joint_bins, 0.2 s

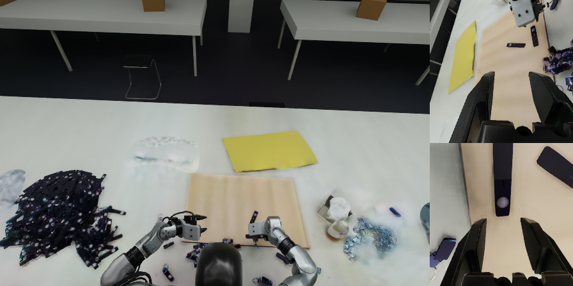R joints -68 -56 58 8 -9 30 71, 326 -198 40, 15 -1 -99, 99 6 14, 37. L joints -40 91 -20 -30 -41 4 -36, 275 75 218, 42 -79 -45, -77 -5 -63, 37. Camera -101 22 1073, 68 4 -73, 8 -100 2

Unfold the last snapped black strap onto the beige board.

128 128 128 128 128 128 128 119 128 128 128 128 128 128 128 118
